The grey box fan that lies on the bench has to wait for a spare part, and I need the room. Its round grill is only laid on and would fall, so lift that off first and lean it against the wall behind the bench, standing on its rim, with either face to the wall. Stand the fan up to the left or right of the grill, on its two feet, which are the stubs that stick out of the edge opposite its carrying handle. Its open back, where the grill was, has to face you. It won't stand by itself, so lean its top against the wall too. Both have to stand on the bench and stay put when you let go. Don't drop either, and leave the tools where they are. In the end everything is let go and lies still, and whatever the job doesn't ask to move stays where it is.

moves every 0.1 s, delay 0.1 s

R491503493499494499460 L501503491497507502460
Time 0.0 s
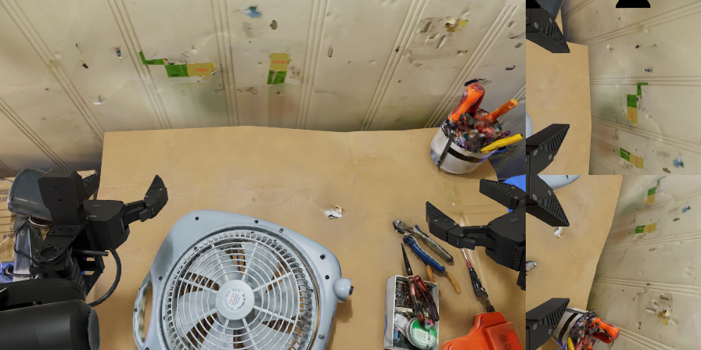C565 R582664318468559574592502538108e591647192 L440665327505558581600497496108e441659203

R482506486498488498460 L503505483495513504460
R476510478496484496460 L500507474492518507460
R472513475495482496460 L503509468490523508460
R468513472495479495460e538475493 L500509466490525509460
R467513471495477495460e540474498 L501510466490525509460
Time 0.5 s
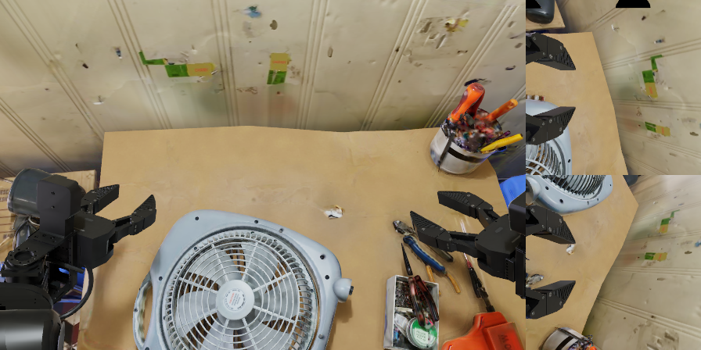C565 R570667309454564562581500559056e600641189 L442669315523569569594503466057e420652201

R468515470494477495460 L501511466490525509460
R467515470494478495465 L502512466489525509464
R467514470495477495478 L503513464489525509476
R466514470495477495492 L503512465489525509489
R467516470495477495500 L503514464489525509500e464450508
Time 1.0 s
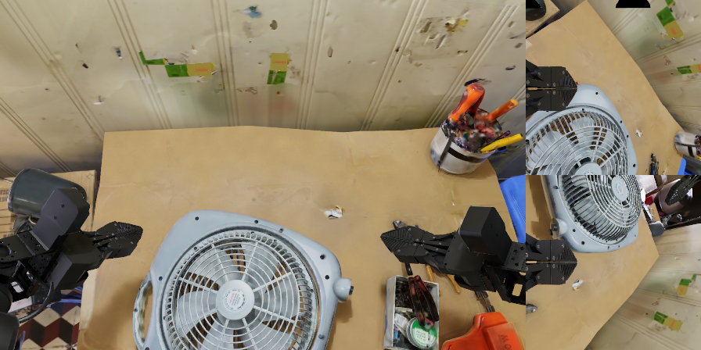C565 R553673295441573534551501586000e617631193 L444673298537584541568507427000e393632199

R466515470495477495500 L502513465489526509500e469451512
R469516473495479495500 L501515465489525509500
R471517474496479496500 L502517466490525508500
R474518477496481496500 L503518468490523507500
R475518478496483496500 L502518472491520507500
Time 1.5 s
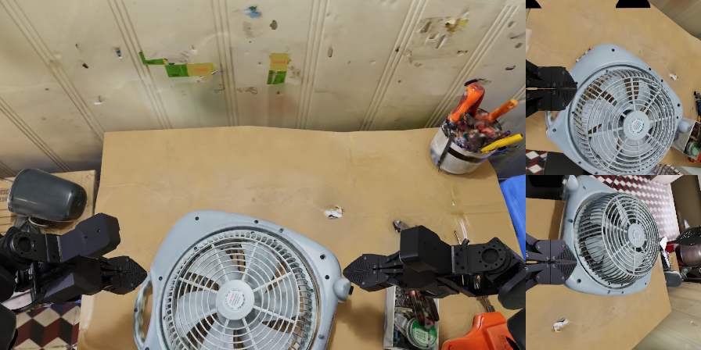C565 R537681281439579505516506598000e627626209 L445680280534594508528498404000e381612205

R478515482497485497500 L503516476493517506500
R481514483498486497500 L503514478493515505500
R489509491499492498500 L502508488496509502500
R496503497 L502503497
hold
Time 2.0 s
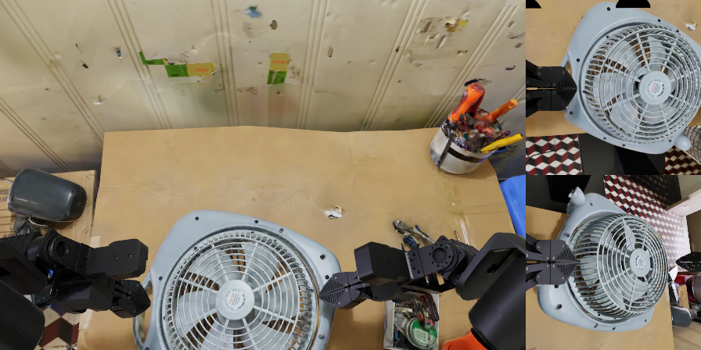C565 R528687274443581489496510599000e628627223 L446686270526596491504490401000e382613210

hold
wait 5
R498510500 L502510499
R495519499 L504519499
R494522497 L505523497
R494519497 L504521497
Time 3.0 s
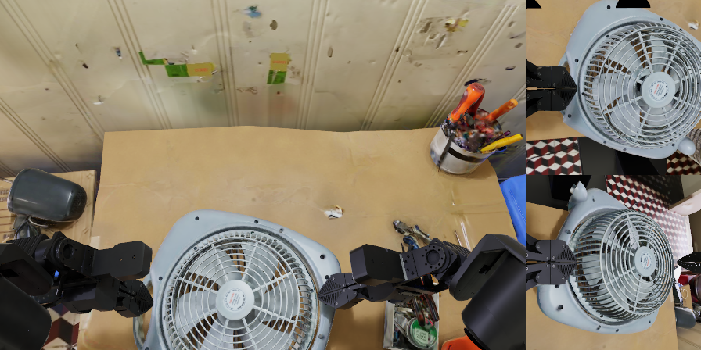C565 R528692274444582489496510599000e627628224 L447691271526596492504490401000e383615210

R495515498 L503516497
R495511499 L503512497
R494505500 L503506499
R493502500 L504503500
R494501500 L504501501
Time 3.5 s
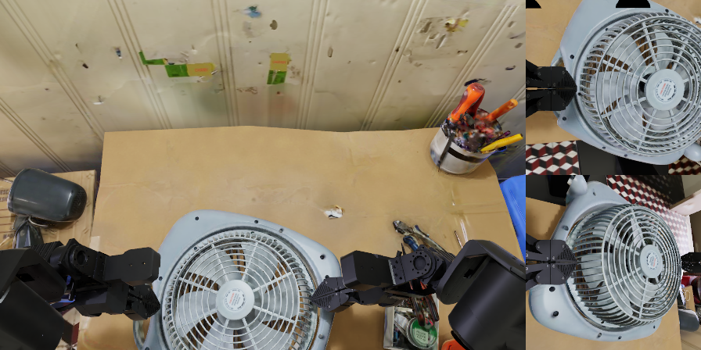C565 R526698273443582489496510599000e625630224 L448697270526596491504490401000e384618210

R494500501 L503500501
R494499501 L502500501
R494499501 L502500501
R494499501 L502500501
R493498500 L503500501
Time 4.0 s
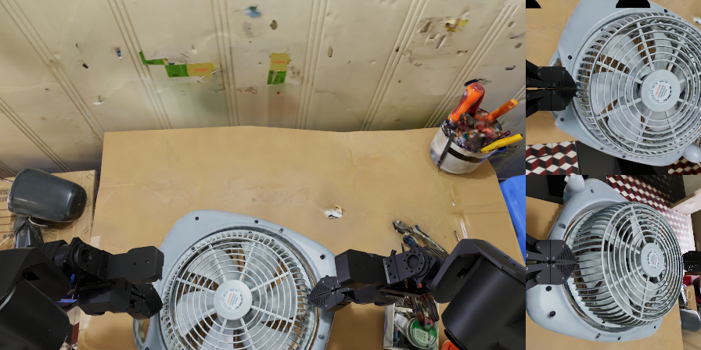C565 R524698274444582489496511599000e624631225 L449697271526596491504490401000e385619211

R492498500 L504500501
R490498500 L504500501
R489495499 L505497501
R488492498 L506495500
R488487498501499503500 L507491500
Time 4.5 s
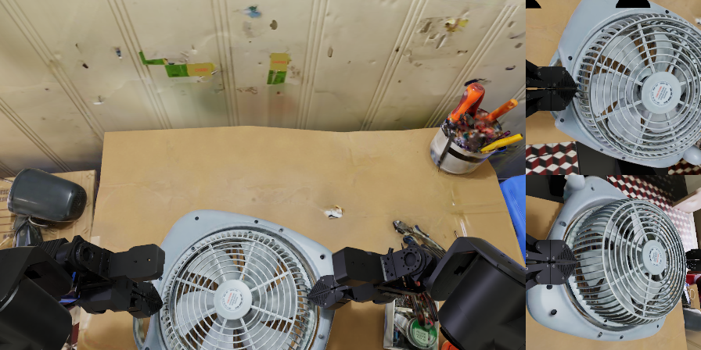C565 R525699275446583489497511599000e623632226 L449697271525596491505489401000e385620212

R487482498501499504500 L508487500
R487474498501499504500 L508480500
R488469497500498503500 L508474499
R489462497500498503500 L508466499
R490457497501498504500 L509461498
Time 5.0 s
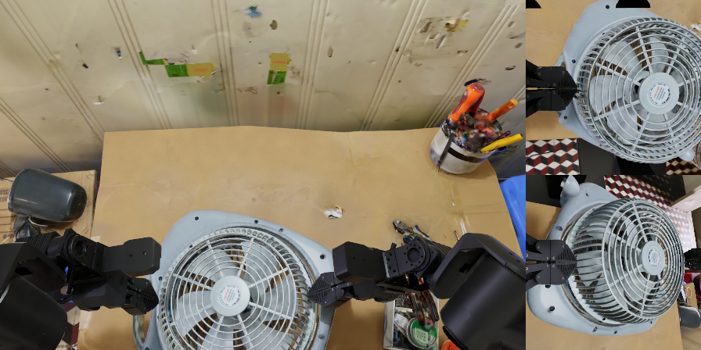C565 R524691275446583489498512599000e622632228 L449689272524597491506489401000e384618213

R490454497502498504500 L509459498
R490455497501498503500 L509459498
R490470497501497503500 L509475498
R489484497502497503500 L509490498
R490492494500497503500 L510498495
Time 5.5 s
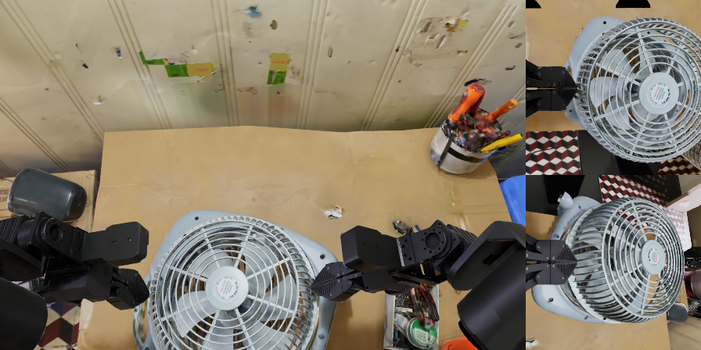C565 R524676276445583491499511599000e622631233 L449674273524597492507490401000e382613215

R490493493500497503500 L510498495
R490494493500497503500 L510498494499502498500
R491494493500497503500 L510498494499502498500
R491494493500497503500 L510498495500503498500
R491494493500498503500 L510498495500503498500
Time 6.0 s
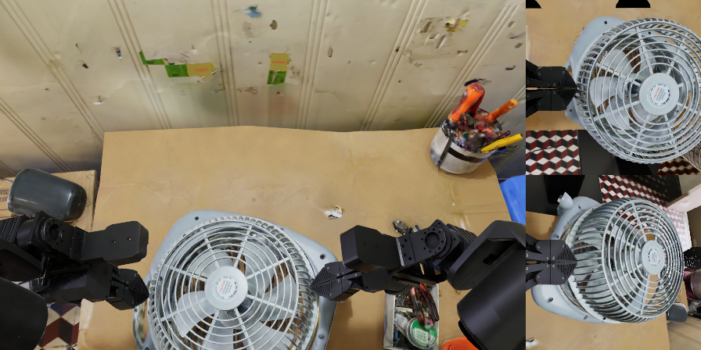C565 R524676276445583490499511599000e622631234 L448674273524597492508490401000e382613215

R491494493500498503500 L510498495500503498500
R490494494500497503500 L510498495500503498500
R490494494500497503500 L509498495500503498500
R490494493500497503500 L510498495499503498500
R490494493500497503500 L510498495499503498500
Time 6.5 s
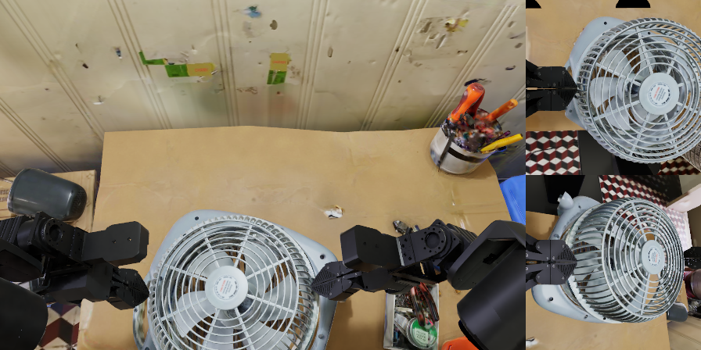C565 R524676276446583491499510599000e622631234 L449674273524597492507490401000e382613215

R491494493500497503500 L510499495500502498500
R491494493500497503500 L510499495500502497500
R491494493500497503500 L510498494499503497500
R490494493500497504500 L509498494499503498500
R490494493500497504500 L509498495499503498500
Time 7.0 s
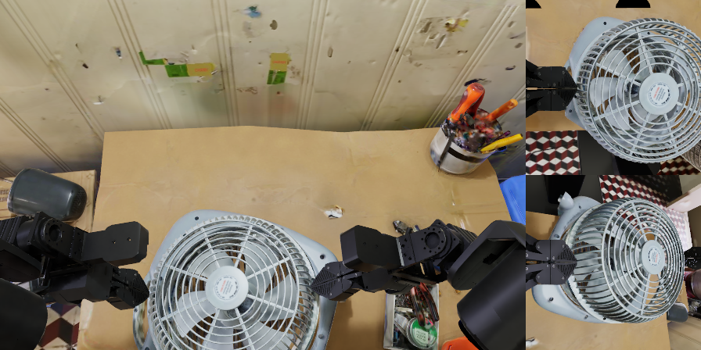C565 R524676276445583491499510599000e622631234 L449674273524597492507490401000e383613215

R495490501502498503500 L514495502502502497500
R499486509505498502500 L518491511505502497500
R506480520509497501500 L525485522508503496500
R510476528511497501500 L529481528510503495500
R513474534513497501500 L532479533512503495500
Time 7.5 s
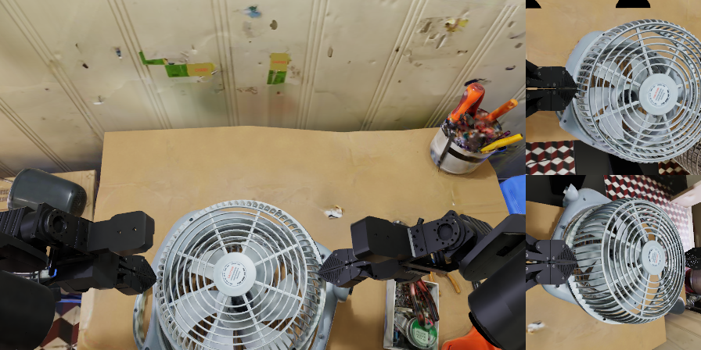C565 R528672283446584497499502600000e625628234 L453670280526597501507499400000e385616219

R515475536513497500500 L534479536513503495500
R516478537514497500500 L535481538513504495500e513509527
R516480537514498500500 L535484538513504495500e514509526
R517484536514498500500 L536486538513504495500
R517486538514498499500 L536488538513504496500
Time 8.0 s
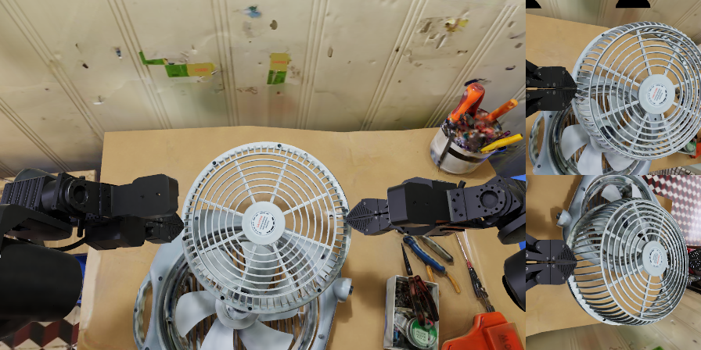C565 R540662305450584518498478598000e630621233 L465661302532592523507522403000e391621230

R518489538513498499500 L536490538513505496500
R518489538514498500500 L536492538514505496500
R518491538514499500500 L536493539514505496500
R518492538514499500500 L537493539514505496500
R517492538514499500500 L536493539514505496500
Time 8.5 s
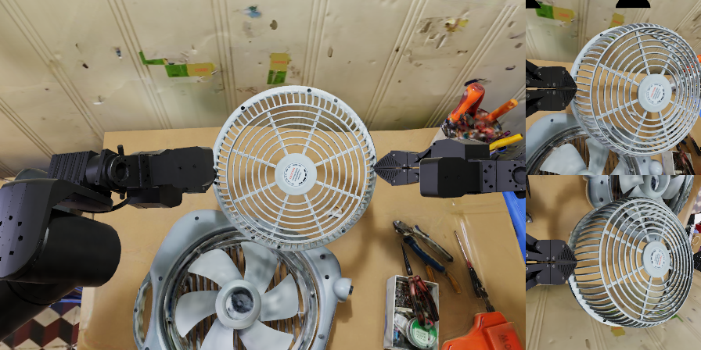C565 R553657327454579540497454589000e632619230 L478657325537581545506546411000e400627239

R518491539514500500500 L536493538513505497500
R518493539514500500500 L536495539514505497500
R519494539514499500500 L537495540515505497500
R520501537515499500500 L538504536514505497500
R521507536516500500500 L539508535515506497500
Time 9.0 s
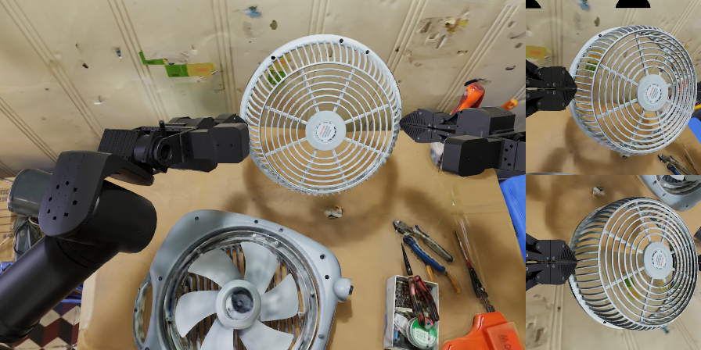C565 R567654350457568560497432574000e632619230 L493654347543565563505568426000e410632246

R520521527514501500500 L538522527514506498500
R519530521514500500500 L536532521514505498500
R514537510511500501500 L532539509510505498500
R510538503508500501500 L528540501508505498500
R505534499506500501500 L523534499506505498500
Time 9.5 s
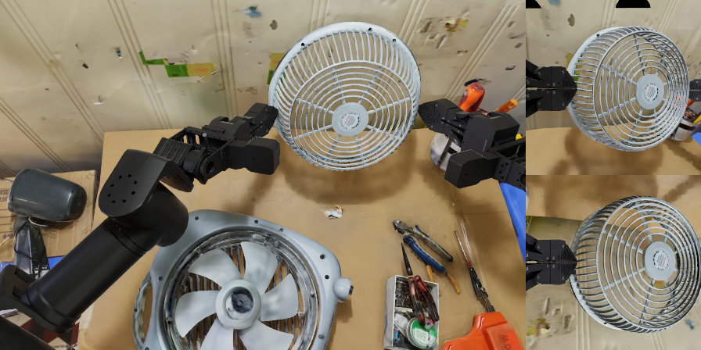C565 R581666363462551577497416554000e629623229 L506666361549546574503584446000e420638248

R503530498505500501500 L521531497505505498500
R500522499505500501500 L518522498505504499500
R499518499504499501500 L517520497503503499500
R495508499 L513509496502502499500
R492501498 L510502495
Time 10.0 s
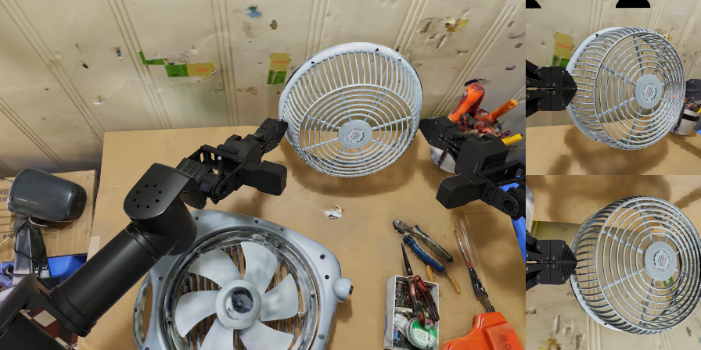C565 R586679363464545582498412547000e626628229 L512680362552540576502588453000e425641247

R491497498 L509497496
R491497498 L509497497
R491497498 L509497496
R491497498 L509497496
R491498498 L508496496
R491498498 L508496496
R492498498 L508496496
R492498497 L509497496
R491498497 L508497496
R491498498 L508497497
R491497498 L508497497
R491497498 L508497497
R491498498 L508497496
R491498498 L508497496
R492502505500496502500 L510498498500499500500
R493506512500493503500 L511499499500497501500
R496505515500494503500 L514499497500497500500
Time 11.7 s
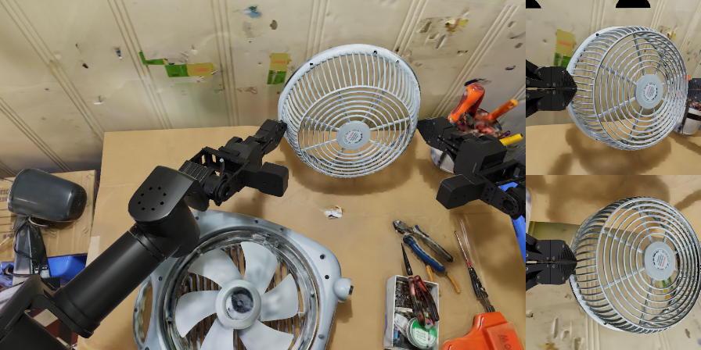C565 R586681365461545581497412547000e626628231 L511681363549540577502588453000e426641247

R495502513501496502500 L513500499
R493502509 L510502502
R490503506 L507503504
R490503504 L507501504
R491501502 L508499501
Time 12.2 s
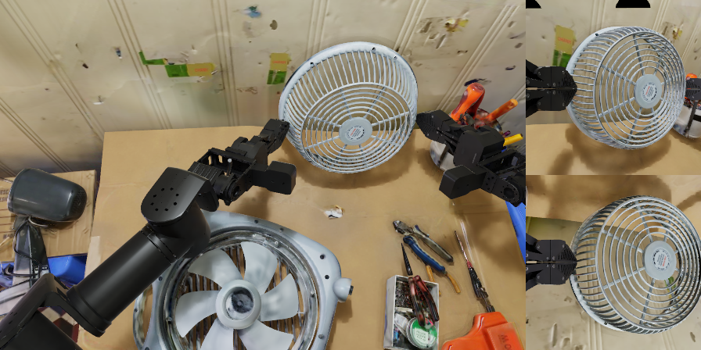C565 R587684370458544580497412547000e623629239 L512683364547541579503588453000e429642248

R491502500 L508500499
R491504499 L508502498
R491503498 L508501498
R491502498 L508500498
R492502499499499502500 L509500498
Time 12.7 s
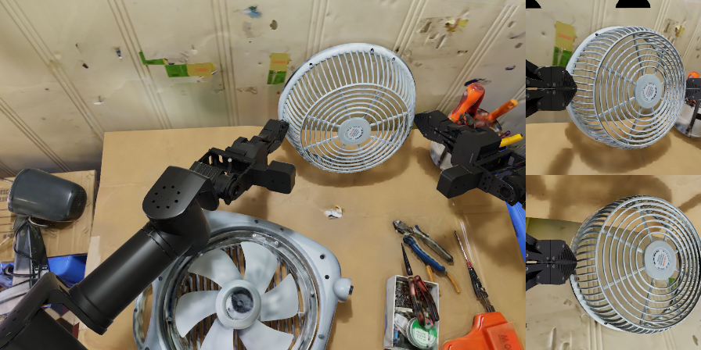C565 R587685371458544580497412547000e622630240 L512685365546541579503588453000e430642249

R491501498 L509499497
R491499498 L508498497
R491499498 L508498497e499497504
R491499498 L508498497e499497504
R491499498 L508498496
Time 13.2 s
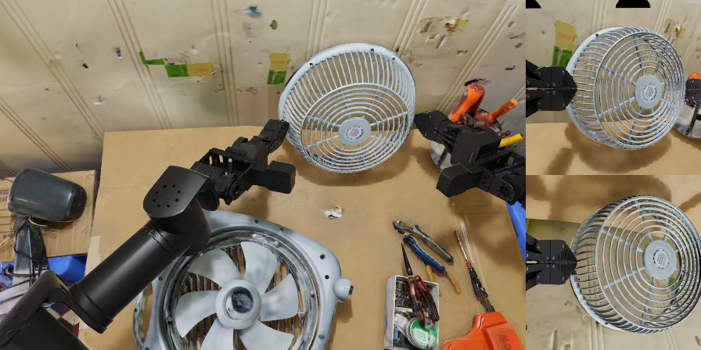C565 R587686371458544579497412548000e621630241 L512685366547540579503588453000e430642249

R491499498 L508498496
R491499497 L508498496
R491499497 L508497497
R491499497 L508497497
R491499497 L508498496
R491499498 L508498496
R491499498 L508498497
R491499497 L508497497
R491500497 L508497497
R491500497 L508497497
R495500499 L503497498
R499500501 L499497499
R504500502 L493497500
R510500502 L489497501
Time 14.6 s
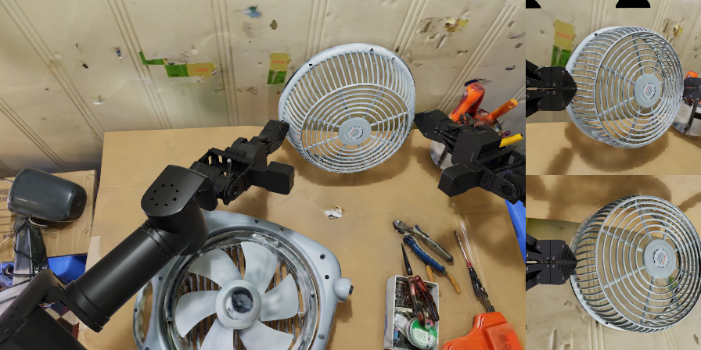C565 R587686372457544579497412548000e621629242 L513685365548540578503588453000e428641249

R511499500 L486494491
R510498497 L487492481
R508498494 L492487463499499499500
R507498493 L496482451498499498500
R508498494 L485484449494494489500
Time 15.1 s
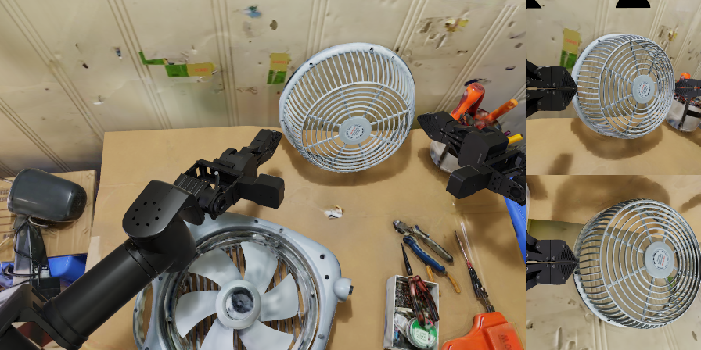C565 R590685370456544578498412548000e623628241 L508681355548541578504588452000e420642241

R508498494 L472490453491489481500
R508496490 L460499464489486479500
R507494486 L459502471488486478500
R507494485 L457503476488485477500
R507495484 L456504477488484478500
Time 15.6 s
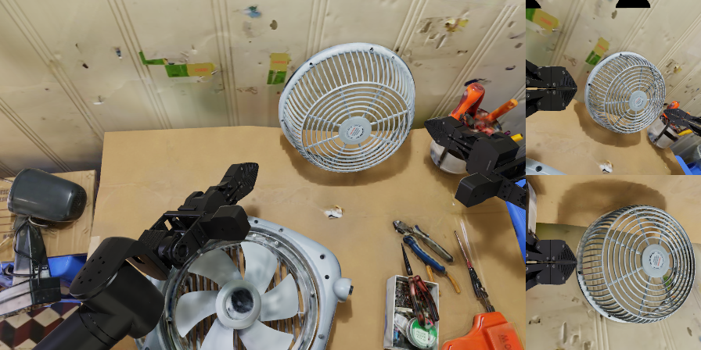C565 R592683365456543578498412548000e626626236 L494677335547538580542570442000e408644218

R507495484 L456505476488485478521
R506495484 L456504475488485478521
R507494485 L455506475488485478518
R509493485 L456505475488485478507
R510493485 L455506476488485479500
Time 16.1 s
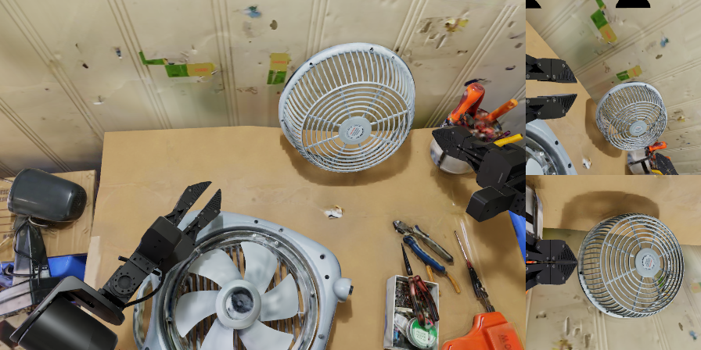C565 R594680357456543578498412548000e631622228 L474679323542538582579530446019e404642196

R510493485 L455505475488485479500e507492456
R509493485 L455505474488485479500e511493456
R509492485 L456505474488484478500
R509493487 L456508470485484481500
R510493489 L457512466481485484500
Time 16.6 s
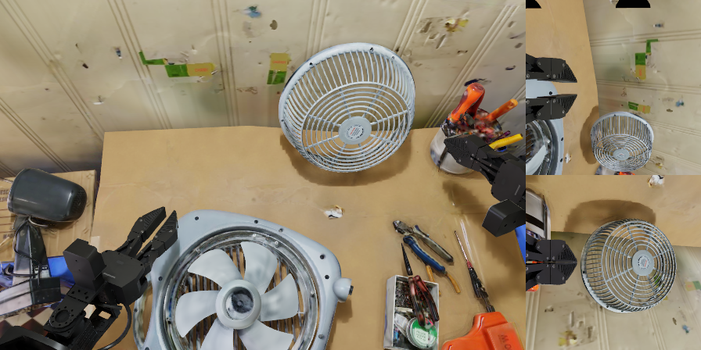C565 R597676350456544579498412548000e634617221 L454681310536542583593484468020e407638176

R509493490 L463516461477488492500
R509493490 L468518458474490499500
R509494490 L478518458473495506500
R509494490 L484519461473498510500
R508494491 L489518465475500512500e489506523
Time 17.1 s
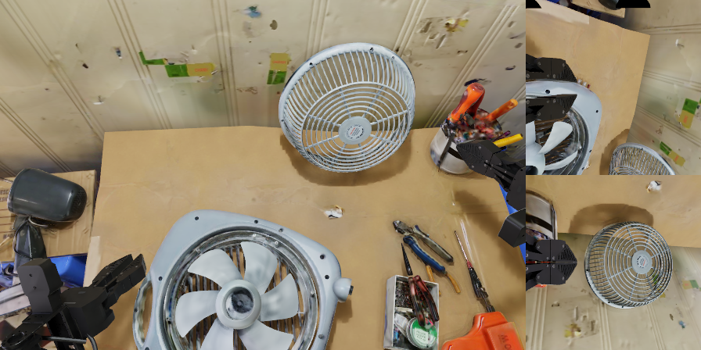C565 R600672345456544579498412547000e635615216 L439692289524574562596470498020e404630169

R508495492 L490517468476501512500e490511530
R507495493 L492515473479501510500
R507495493 L491516475480501509500
R507495493 L493515477483501508500
R508495493 L494513480485501507500
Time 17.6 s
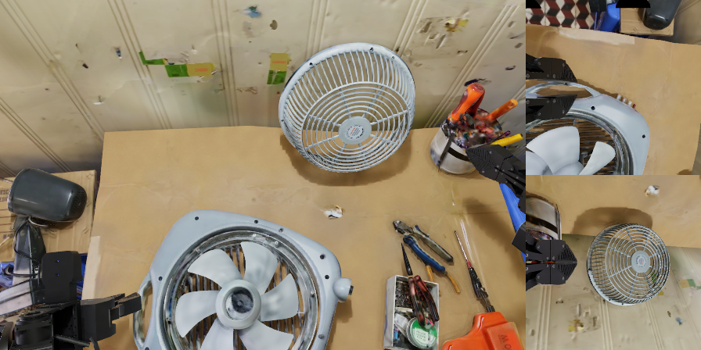C565 R603669341456544578498412548000e635614212 L435700273508596528599490506020e397631182

R505497496 L497508489491501503500
R503499499 L497503498
hold
R502500500
R502500500
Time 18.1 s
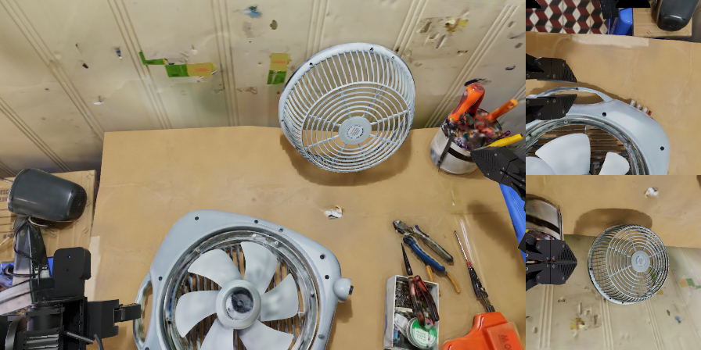C565 R604668339456544579498412548000e635613210 L434702269505598517600494506020e394630187

R502500500
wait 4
L502510500
L503520501
L504522499
L502518499
L502515499
